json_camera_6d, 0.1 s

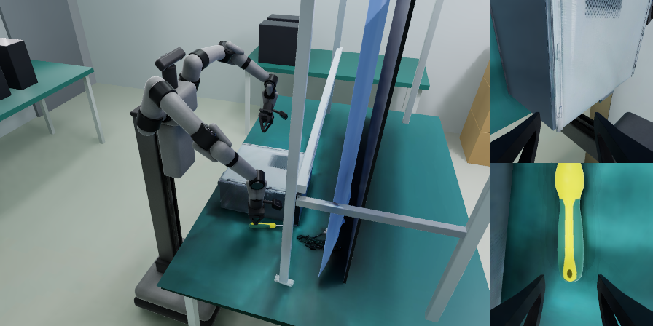R 47 244 1584, -1 77 64, 0 64 -77, 45. L 97 -176 1881, -22 96 -18, -20 -22 -95, 45. Camera 1153, 0 -83 -56
{"right": {"position": [0.047, 0.244, 1.584], "rotation": [1.000, 0.001, 0.007, 0.005, 0.636, -0.772], "gripper": 0.045}, "left": {"position": [0.097, -0.176, 1.881], "rotation": [0.956, 0.170, -0.239, -0.199, -0.223, -0.954], "gripper": 0.045}}

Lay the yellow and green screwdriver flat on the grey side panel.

{"right": {"position": [0.048, 0.244, 1.584], "rotation": [1.000, -0.001, 0.004, 0.004, 0.637, -0.771], "gripper": 0.045}, "left": {"position": [0.097, -0.176, 1.881], "rotation": [0.956, 0.170, -0.239, -0.199, -0.223, -0.954], "gripper": 0.045}}
